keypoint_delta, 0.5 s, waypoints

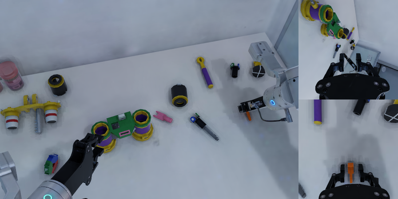R 273 719 438, -12 91 39, 97 2 26, 28. L -103 549 244, 31 49 81, 8 -87 49, 24. Camera 744, 0 84 54, 100 0 0

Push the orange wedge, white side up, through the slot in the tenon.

R499502500528501507473500492 L500499501499505498499497502
